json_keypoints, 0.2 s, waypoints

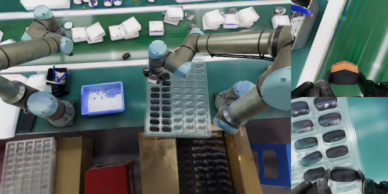R 148 -68 83, 0 1 -100, 32 95 1, 51. L 389 449 62, 0 0 -100, 93 36 0, 53. Camera -270 -2 1022, 32 0 -95, -6 -100 -1
{"right": {"points": [147.4, -69.3, 202.8, 136.5, -102.0, 82.6, 159.0, -35.0, 83.1]}, "left": {"points": [389.0, 448.5, 181.8, 422.9, 462.1, 61.9, 355.2, 436.1, 61.7]}}

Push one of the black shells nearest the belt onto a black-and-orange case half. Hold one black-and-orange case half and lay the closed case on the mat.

{"right": {"points": [153.4, -70.3, 203.8, 147.4, -80.5, 83.4, 158.4, -52.0, 84.3]}, "left": {"points": [384.4, 437.3, 181.9, 398.6, 440.8, 61.7, 369.6, 426.2, 62.2]}}
